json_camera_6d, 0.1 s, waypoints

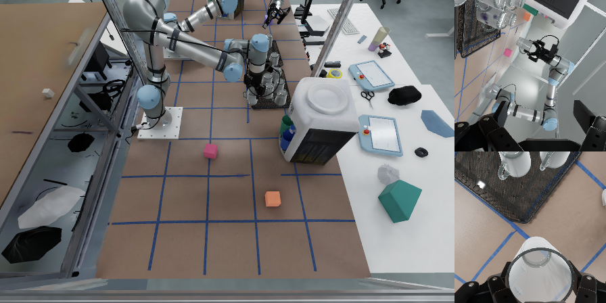R 146 -325 1111, 2 48 88, 64 67 -38, 73. L 275 -861 1309, -34 83 -45, 42 -29 -86, 87. Camera 1004, -2 -48 -88
{"right": {"position": [0.146, -0.325, 1.111], "rotation": [0.765, -0.570, 0.299, 0.644, 0.666, -0.377], "gripper": 0.073}, "left": {"position": [0.275, -0.861, 1.309], "rotation": [0.842, 0.477, 0.252, 0.422, -0.291, -0.859], "gripper": 0.087}}

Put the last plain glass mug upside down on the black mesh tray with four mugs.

{"right": {"position": [0.156, -0.330, 1.113], "rotation": [0.765, -0.570, 0.300, 0.644, 0.667, -0.374], "gripper": 0.033}, "left": {"position": [0.275, -0.861, 1.309], "rotation": [0.841, 0.477, 0.256, 0.426, -0.291, -0.857], "gripper": 0.087}}
